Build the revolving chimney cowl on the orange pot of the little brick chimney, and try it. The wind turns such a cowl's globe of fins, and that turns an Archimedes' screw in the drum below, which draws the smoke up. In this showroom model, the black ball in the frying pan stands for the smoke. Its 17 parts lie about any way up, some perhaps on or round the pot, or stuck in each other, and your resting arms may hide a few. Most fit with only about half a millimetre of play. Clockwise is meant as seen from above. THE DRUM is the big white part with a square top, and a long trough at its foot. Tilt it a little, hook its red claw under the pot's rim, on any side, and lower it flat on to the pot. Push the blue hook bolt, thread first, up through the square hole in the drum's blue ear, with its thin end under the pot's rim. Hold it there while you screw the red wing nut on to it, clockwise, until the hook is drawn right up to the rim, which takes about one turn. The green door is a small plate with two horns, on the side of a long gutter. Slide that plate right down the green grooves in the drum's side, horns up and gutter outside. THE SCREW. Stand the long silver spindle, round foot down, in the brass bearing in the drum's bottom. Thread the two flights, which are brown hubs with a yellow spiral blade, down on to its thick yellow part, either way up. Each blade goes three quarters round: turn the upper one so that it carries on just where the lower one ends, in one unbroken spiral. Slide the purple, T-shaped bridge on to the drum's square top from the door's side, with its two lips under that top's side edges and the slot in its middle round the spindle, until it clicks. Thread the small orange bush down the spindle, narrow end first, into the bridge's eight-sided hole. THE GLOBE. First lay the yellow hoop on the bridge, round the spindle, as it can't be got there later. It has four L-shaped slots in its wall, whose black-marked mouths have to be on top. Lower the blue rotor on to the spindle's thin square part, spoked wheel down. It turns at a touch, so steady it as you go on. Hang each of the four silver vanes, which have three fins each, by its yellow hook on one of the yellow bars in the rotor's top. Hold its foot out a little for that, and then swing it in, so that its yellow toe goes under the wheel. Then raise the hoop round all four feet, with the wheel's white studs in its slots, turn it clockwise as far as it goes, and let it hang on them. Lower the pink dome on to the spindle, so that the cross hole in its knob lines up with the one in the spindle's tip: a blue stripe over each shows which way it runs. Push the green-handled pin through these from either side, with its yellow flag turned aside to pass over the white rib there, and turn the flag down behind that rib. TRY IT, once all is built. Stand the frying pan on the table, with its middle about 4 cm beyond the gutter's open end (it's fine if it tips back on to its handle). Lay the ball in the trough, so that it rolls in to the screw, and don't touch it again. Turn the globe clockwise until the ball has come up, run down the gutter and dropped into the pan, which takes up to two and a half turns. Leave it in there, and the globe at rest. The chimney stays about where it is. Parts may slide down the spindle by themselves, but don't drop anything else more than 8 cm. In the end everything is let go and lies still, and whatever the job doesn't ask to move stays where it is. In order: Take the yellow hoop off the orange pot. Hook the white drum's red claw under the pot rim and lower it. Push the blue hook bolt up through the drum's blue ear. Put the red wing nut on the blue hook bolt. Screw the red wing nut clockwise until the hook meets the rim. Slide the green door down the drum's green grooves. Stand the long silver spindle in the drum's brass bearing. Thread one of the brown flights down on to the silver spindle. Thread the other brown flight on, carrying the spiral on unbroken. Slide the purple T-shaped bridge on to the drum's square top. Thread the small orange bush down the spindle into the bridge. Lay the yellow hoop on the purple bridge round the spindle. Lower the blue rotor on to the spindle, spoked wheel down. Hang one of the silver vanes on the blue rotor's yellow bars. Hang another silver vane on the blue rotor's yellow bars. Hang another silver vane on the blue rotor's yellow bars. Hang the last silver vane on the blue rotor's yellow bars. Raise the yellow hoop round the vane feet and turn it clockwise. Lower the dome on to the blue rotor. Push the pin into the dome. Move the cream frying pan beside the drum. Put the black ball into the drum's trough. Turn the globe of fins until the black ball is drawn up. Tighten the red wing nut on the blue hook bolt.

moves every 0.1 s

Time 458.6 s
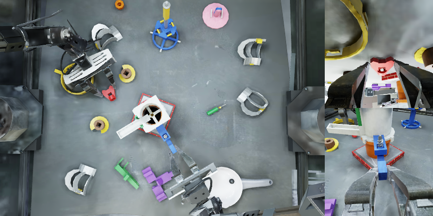C586 R508666235451525583586501551013 L459681277530584454584499554037

R500485495499499503490
R499486495499498504490
R500486496499499503490
R500485495499498503490
R500486495499498503490
R500485495499499503490
R500485495499498503490
R500485495499498503490
R500486495499499503490 L500489504502500499490
R499486495499499503490 L500478508504501498490
R499485495499499503490 L498474513509503497490
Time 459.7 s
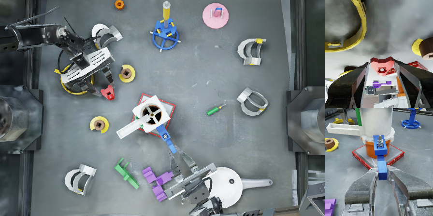C586 R508666235451525583586501551013 L459677277531584456585496552037

R499485495499498504490 L495475517513505496490
R499486495499498504490 L493478525518507494490
R499486495499499503490 L491479531523508493490
R499486495499499503490 L489481536527509492490
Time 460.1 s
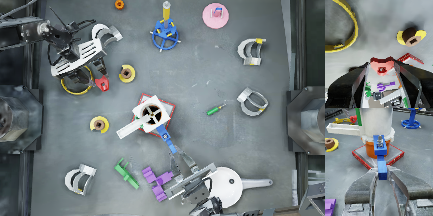C586 R508666235451525583586501551013 L457668285534590473589478541037

R499486495499498503490 L488480538529511492490
R499486495499498504490 L487479540531512494490
R499486495499499504490 L486477540532512494490
R499486496499499503490 L486474539532512495490
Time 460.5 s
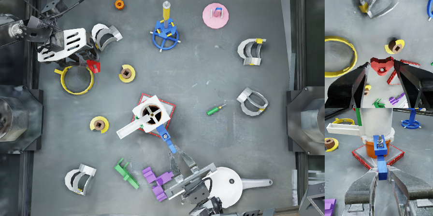C586 R508666235451525583586501551013 L453661295540592497590461518037

R499486495499498503490 L486471539533511496490
R499486495499498503490 L486471538533511498490
R499486495499498503490 L487468537533511498490
R500486495499499503490 L487471535533512500490
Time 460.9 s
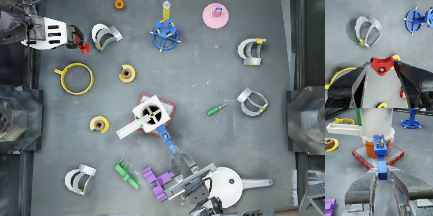C586 R508666235451525583586501551013 L447650308546584529589456484037

R500486495499499503490 L487475534533511502490
R500487495499498503490 L494488530532513504490
R499486495499498503490 L501497526531515505490
R499485496499499503490 L509510519529518506490
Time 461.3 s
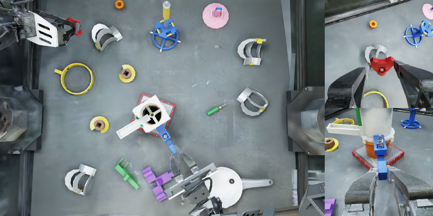C586 R508666235451525583586501551013 L445646317550570551585472455037

R499486495499499503490 L516518512527520506490
R499486495499498503490 L524526498524525505490
R500487495499499503490 L529530486522528504490
R499486495499499504490 L531530471518531501490
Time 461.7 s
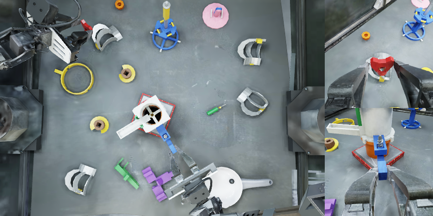C586 R508666235451525583586501551013 L452654316561558554569493428037

R499486496499499504490 L531530461515533499490
R499486495499498503490 L528526449512534496490
R499486495499499503490 L525524440508534494490
R500487495499499503490 L519520434504533492490
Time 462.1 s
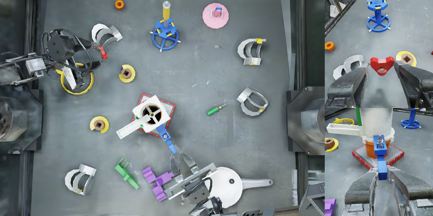C586 R508666235451525583586501551013 L460662302579549537541503409037

R499486495499499503490 L513517431501531492490
R499486495499499503490 L507513438498526492490
R499486496499499503490 L502511445496521493490
R499487495499498503490 L499510460496515494490
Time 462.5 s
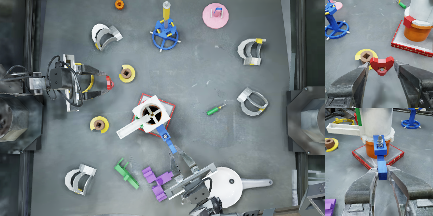C586 R508666235451525583586501551013 L463667280591540508508501400037

R499487495499499503490 L498511470496511495490
R499486495499498503490 L499509483497506497490
R499486495499498504490 L499505491498502499490
R499487495499499503490 L499504495
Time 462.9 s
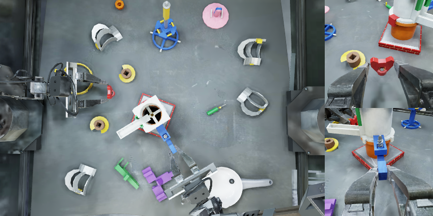C586 R508666235451525583586501551013 L463668275593537501501500400037

R499487495499499503490 L499503496
R499487496499499503490 L499502497
R499487495499499503490 L499503497
R499487495499498503490 L499503496
R499487495499498503490 L499503496
R499487495499498503490 L498503497
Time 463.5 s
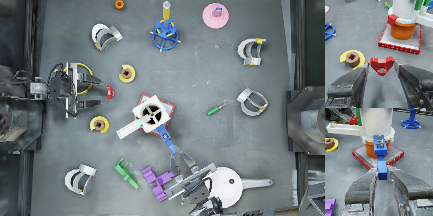C586 R508666235451525583586501551013 L463668274593537501501500400037

R499487495499498503490 L498503496
R499486495499498503490 L499503497
R499487495499498503490 L499503497
R500486495499499503490 L499502497
R499487495499498503490 L499503497
R499487495499498503490 L499503497
R499486495499498503490 L499503497
R500487495499498503490 L499503498
R500487495499498503490 L499503497
R499487495499498503490 L499503497
R499486495499498503490 L499503497
R499487495499498503490 L499502498
R500487495499498503490 L499503497
R500487495499498503490 L499503497
R499486495499498503490 L499503497
R499487495499499503490 L500503497
R499487495499499503490 L499507497
R499487495499499503490 L498511498
R499487494499498503490 L498509498
R499486495499499504490 L498510499
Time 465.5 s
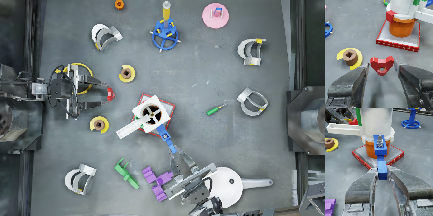C586 R508666235451525583586501551013 L463671273593537500500500400037

R499487495499499503490 L498509501
R499487495499498503490 L498510501
R499486495499499503490 L498510500
R499487495499498503490 L499510501499499501490
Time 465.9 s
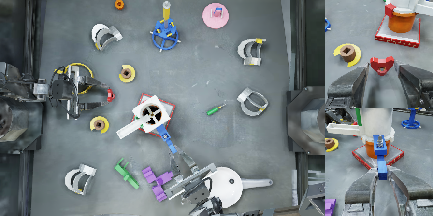C586 R508666235451525583586501551013 L462673273593538499499500400037

R499487495499499503490 L498509501
R499487496499499503490 L499507500
R499487495499498503490 L501503500
R499487495499498503490 L500502501
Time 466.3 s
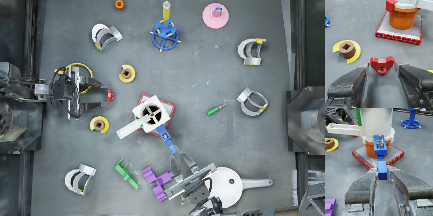C586 R508666235451525583586501551013 L462675273592539500500500400037

R499488496499499503490
R499487495499499503490 L500502501
R499488495499498503490
R499487495499498503490
R499487495499498503490
R499487496499499503490
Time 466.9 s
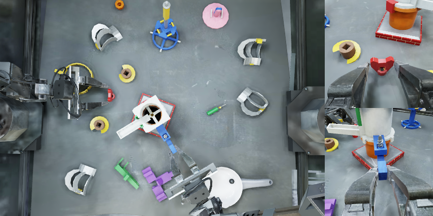C586 R508666235451525583586501551013 L462675273592538500500499400037

R499487495499498503490
R499487495499498503490
R499487495499498503490
R499487495499499503490
R499487495499499503490
R499487495499498503490
R499487495499499503490
R499487495499499503490
R499487495499498503490
R499487495499498503490
R499487495499498503490
R499487495499498503490
R499488495499498503490
R499487495499498503490
R499486495499498503490
R499488495499498503490
R499487495499499503490 L500501500499499500520
R499488495499498503490 L500500500499499500520
